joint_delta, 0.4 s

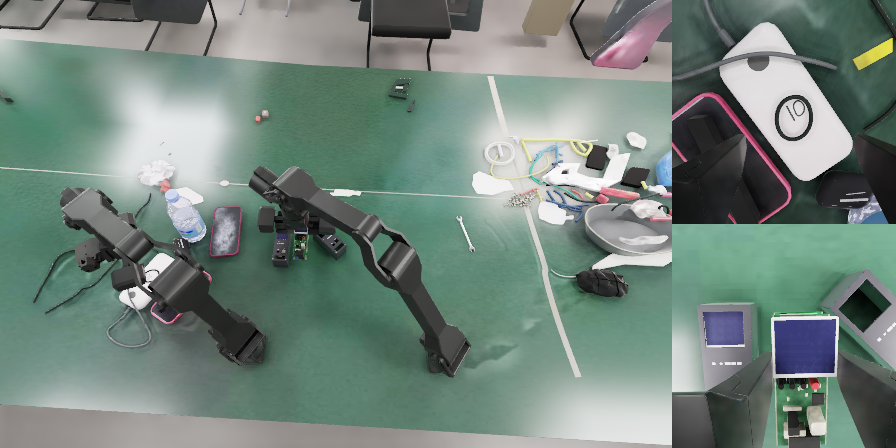R joints 55 130 121 -76 8 54, 284 132 97, 16 -1 -99, 1 -100 1, 32. L joints 57 99 81 -67 -7 -59, 164 519 112, -6 13 -99, 90 44 0, 63. Camera -157 24 921, 49 2 -87, 5 -100 1

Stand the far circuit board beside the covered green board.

R502498442564506506494 L500500500500500500499
